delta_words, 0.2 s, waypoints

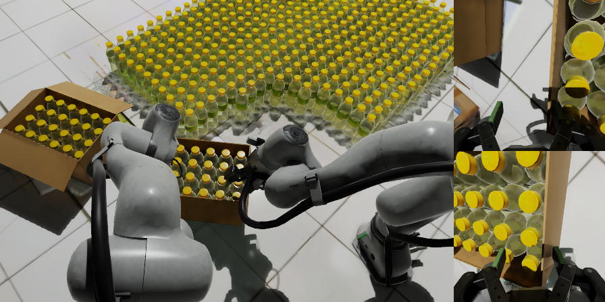R 56 1012 550, -39 92 5, 92 39 -7, 80. L -285 992 578, -43 90 -4, 90 42 -12, 80. Camera 1191, 1 82 57, 100 -2 0

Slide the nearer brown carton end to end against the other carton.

R left 19 up 10 away 2 tipnear 1 cw 1 tipleft 2 close 1 L left 23 down 1 near 2 cw 1 tipleft 1
